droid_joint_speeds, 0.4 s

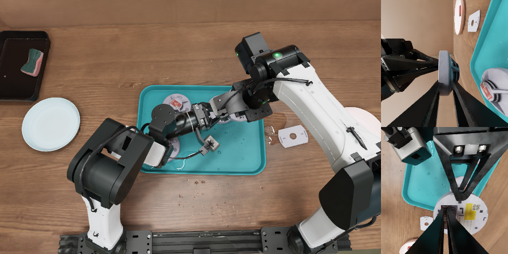R joints 21 106 92 -72 -7 -87, 330 -100 151, 2 14 -99, 95 31 6, 7. L joints -28 119 40 77 44 99, 344 -59 133, 32 -95 -3, 10 7 -99, 23. Camera 63 35 809, 33 0 -94, -3 -100 -1

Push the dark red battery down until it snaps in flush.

[0.00, -0.26, 0.04, -0.01, 0.02, -0.01, 0.93, 0.00, -0.01, 0.00, 0.00, 0.00, 0.00, 1.00]
